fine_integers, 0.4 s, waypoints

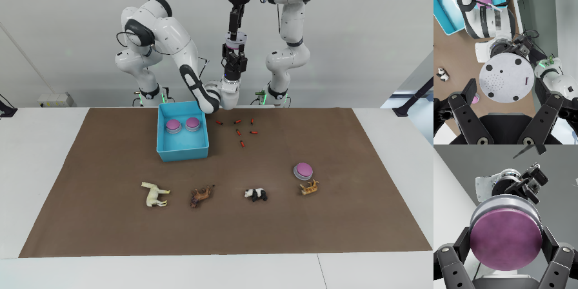R 260 74 480, 0 0 100, 86 51 0, 79. L 262 71 505, -6 1 -100, -96 27 6, 88. Camera 1052 -27 891, -58 3 -81, 2 100 2
26042,7436,47969,-5,0,-10353,7938,26249,7135,50507,18684,-24704,-694,8757

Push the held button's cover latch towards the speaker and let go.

26044,7436,47969,-5,0,-10354,3950,26122,7371,49138,18722,-24696,-762,8755
